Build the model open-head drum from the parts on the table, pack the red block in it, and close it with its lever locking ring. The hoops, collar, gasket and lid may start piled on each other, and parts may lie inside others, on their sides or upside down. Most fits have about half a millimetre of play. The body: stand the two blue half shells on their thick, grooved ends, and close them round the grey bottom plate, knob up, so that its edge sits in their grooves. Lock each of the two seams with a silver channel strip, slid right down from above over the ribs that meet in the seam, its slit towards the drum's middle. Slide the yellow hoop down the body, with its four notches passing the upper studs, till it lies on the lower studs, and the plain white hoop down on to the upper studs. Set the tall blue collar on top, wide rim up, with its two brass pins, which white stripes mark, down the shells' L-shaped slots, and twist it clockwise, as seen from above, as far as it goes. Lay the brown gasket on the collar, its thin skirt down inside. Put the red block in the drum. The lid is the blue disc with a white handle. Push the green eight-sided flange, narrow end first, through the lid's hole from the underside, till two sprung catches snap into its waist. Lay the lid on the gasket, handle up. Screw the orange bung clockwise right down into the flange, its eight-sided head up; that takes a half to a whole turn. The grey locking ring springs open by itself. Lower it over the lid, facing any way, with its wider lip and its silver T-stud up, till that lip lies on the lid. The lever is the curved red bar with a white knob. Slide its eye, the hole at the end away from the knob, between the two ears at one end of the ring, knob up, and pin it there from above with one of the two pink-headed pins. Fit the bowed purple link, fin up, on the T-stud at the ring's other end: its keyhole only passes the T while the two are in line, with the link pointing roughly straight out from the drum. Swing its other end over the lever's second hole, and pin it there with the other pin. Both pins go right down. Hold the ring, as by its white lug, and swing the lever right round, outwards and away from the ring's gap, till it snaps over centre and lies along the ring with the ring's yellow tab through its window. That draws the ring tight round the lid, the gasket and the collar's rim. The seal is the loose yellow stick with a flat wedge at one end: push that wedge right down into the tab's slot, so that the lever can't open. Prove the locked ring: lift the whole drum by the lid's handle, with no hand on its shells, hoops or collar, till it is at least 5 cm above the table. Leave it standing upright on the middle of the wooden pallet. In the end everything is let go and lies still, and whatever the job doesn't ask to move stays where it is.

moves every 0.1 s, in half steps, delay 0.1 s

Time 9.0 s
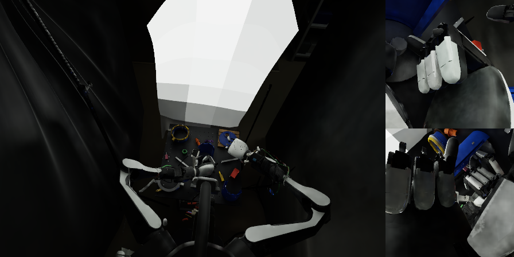C555 R567765395472596505577526442072 L526783394509563577599498490016

L500498506
hold
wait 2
L500498503501500499514
L501498501501500499514
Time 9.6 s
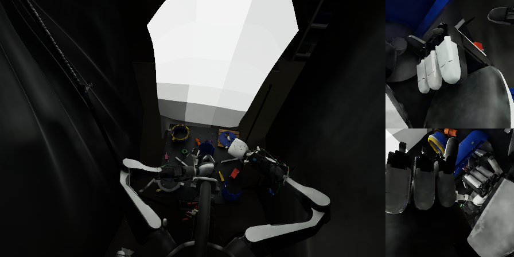C555 R567765395472596505577526442072 L526783395509563577599498490016

L500498500501500499510
L499500499500500500506
L499502499499500501505
L499502499499500501505
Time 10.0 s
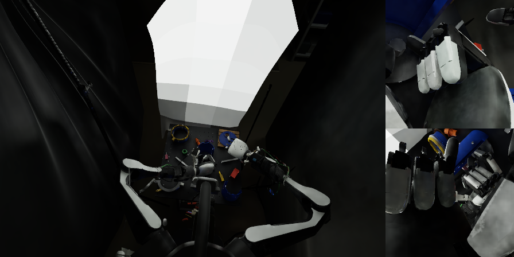C555 R567765395472596505577526442072 L526782396510562578599498490018

L500500500500500500505
R507512493489496514477 L496494476
R513524485476492527477 L492490452499500501500
R526530483463486531484 L477468430487494493500
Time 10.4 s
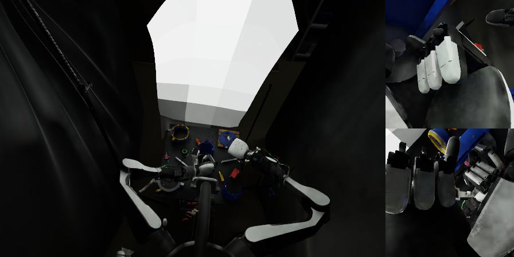C555 R566766393463593499576529442061 L525781395509560579600498490019

R533534482453482532494 L464450423480490486500
R534526483447480526500 L441436451469478469500
R531524481443478519500 L424434482461468454500
R530522479441482508500 L424442505461466449500
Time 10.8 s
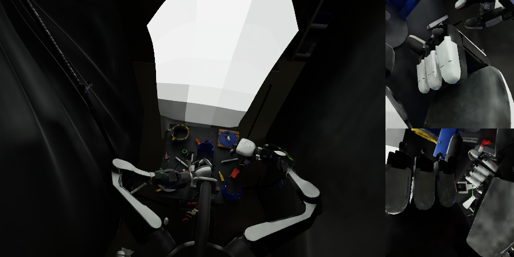C555 R571771387446576463576524440051 L519773382513573568598481501019

R527522476436486504500 L425452518464468449500
R509536475452492500500 L428466521464474446500
R495552472468494495500 L428474523465478442500
R483546474482496498500 L419486520471482445500
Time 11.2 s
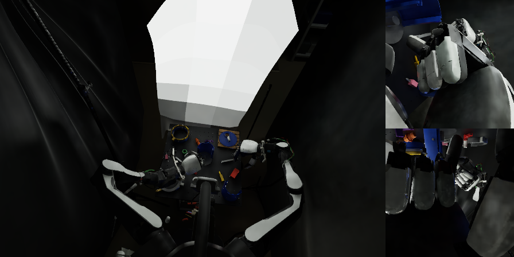C555 R576775382447554435579504439051 L507766383532582547582451530019

R486540477493498499500 L406496522475486449500
R493522490 L418506516482492464500
R501508496 L432510513492494480500
R504500499 L463506508497498491500
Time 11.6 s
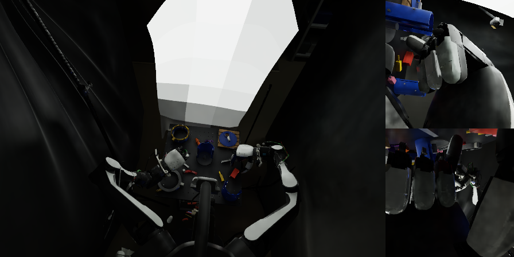C555 R573781378449551431580500441051 L492766386554576536560436547019

L489502503
hold
L503502497
hold
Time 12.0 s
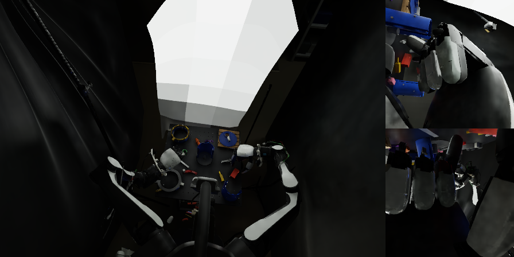C555 R573781378448551431580500440051 L489766387555575536558434548019

hold
R496510496500498500500 L501502499500500500540
R490522490500496500500 L500502500500500500540
R489526486 L500500500500500500540
R483526483 L500500500500500500528
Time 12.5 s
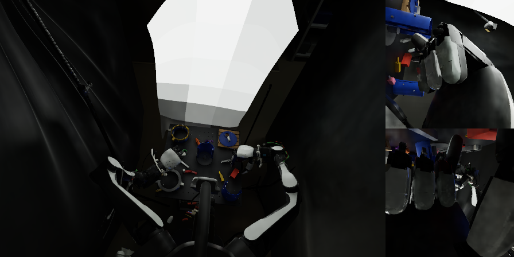C555 R573783377449552431581500441050 L489766387556575536558434548045

R485520487 L500500500500500500519
R490514490 L500500500500500500512
R494506497 L500500500500500500508
R496502499 L500500500500500500506
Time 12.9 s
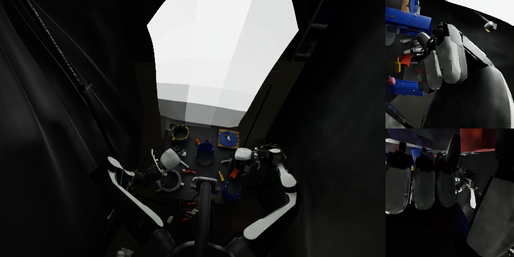C555 R571786375450551430581500441050 L489766387556575536558434548063

L500500500500500500505
L500500500500500500505
hold
R499500501499500501460
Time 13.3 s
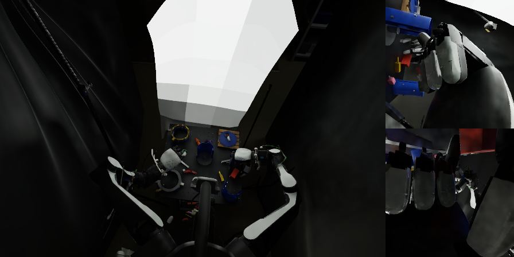C555 R571786375450551430581500441050 L489766387556575536558434548064

R500500500499500501460
R499502501500500500464
R500500500500500500477
R501500499500500500477
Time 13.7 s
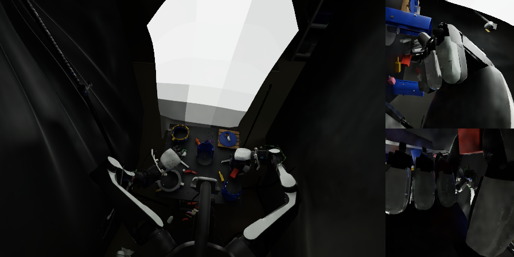C555 R571786375449551430581500441028 L489766387556575536558434548064

R501500499500500500477
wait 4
R501474501
R501448504
R484428504523496500490
R466418508545496500490
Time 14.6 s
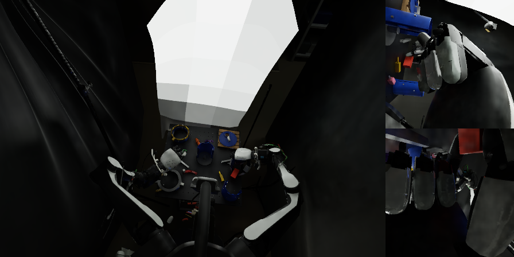C555 R570783375451552430582499442028 L489766387556575536558434548064

R436430506559496501490
R415446510568498501490
R406458516568502498490
R402462512562502495490
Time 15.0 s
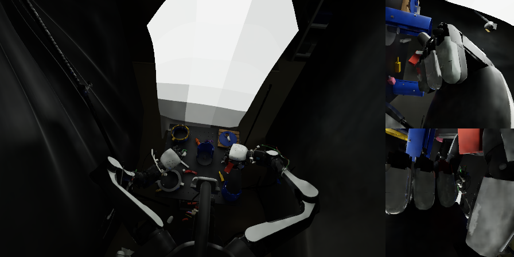C555 R559772380455579459584522450028 L489766387556575536558434548064

R412468508557502489490
R424472505552504485490
R432478499548500478490
R434484492544496474490
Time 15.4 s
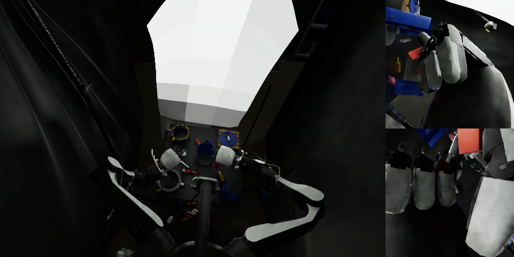C555 R544767384465594498587532463028 L489766387556575536558434548064

R438486491544488468490
R438490488543484466490
R438494491546478464490
R438502491543474464490
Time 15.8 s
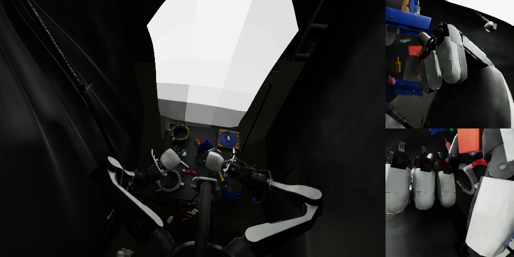C555 R535763386489594531596518479028 L489766387556575536558434548064

R449524502533478471490
R460540514523484480490
R477546514509492492490
R490542513
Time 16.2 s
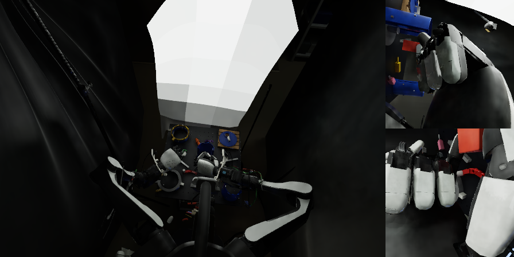C555 R527767387500586552600503495028 L489766386556575536558434548064

R494526508
R497518508
R496508504
R496502504
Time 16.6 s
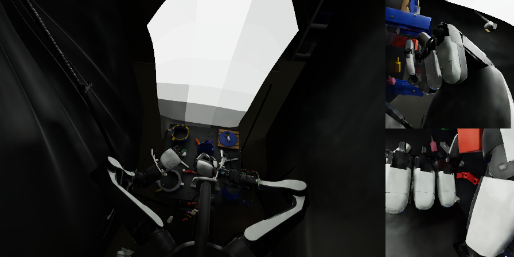C555 R526772388500586551600502496028 L489766386556575536558434548064

R497498503
R497496503
R499496501
R499496501
hold
R499506501
R499514501500498500490
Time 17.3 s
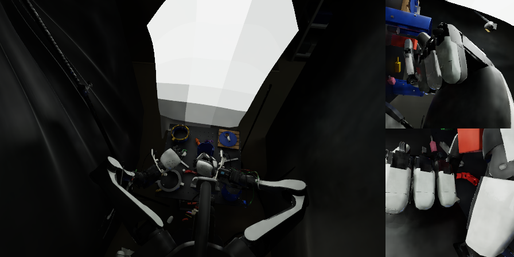C555 R526772389500586552600502496028 L489766386556575536558434548064

R499512501
R500514500500496500490
R499514501
R500512503
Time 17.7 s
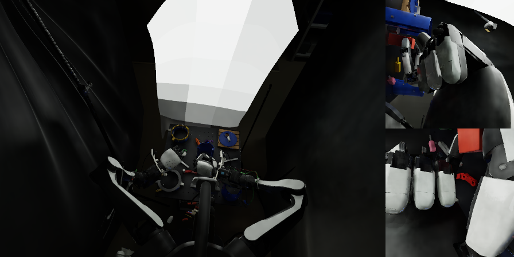C555 R526774389499586551600503497028 L489766386556575536558434548064

R500512503
R500510503
R499508501
R499504501
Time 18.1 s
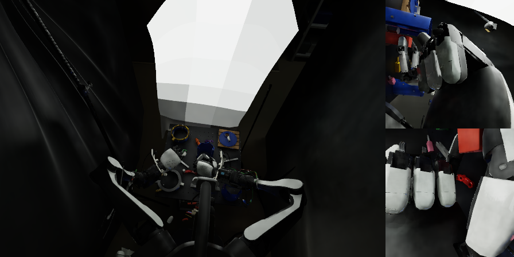C555 R526776390498586552600503498028 L489766386556575536558434548064

R500504500
hold
R501504499
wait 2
R501502499500500500520
R501502499500500500520
R500502500499500501516
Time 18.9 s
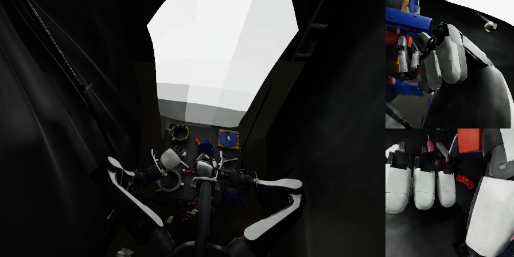C555 R526776390498585552600504498030 L489766386556575536558434548064

R500500500500500500509
R499498501503500500507
R500498500500500500506
R499500499499500501505
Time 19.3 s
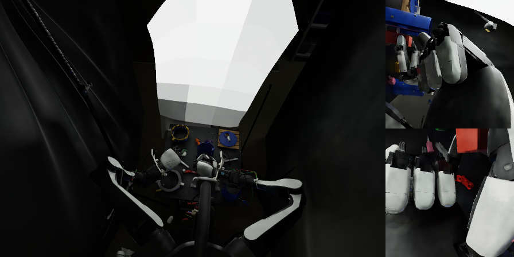C555 R526777390498585552600503498035 L489766386556575536558434548064

R499496501501500501505
hold
hold
hold
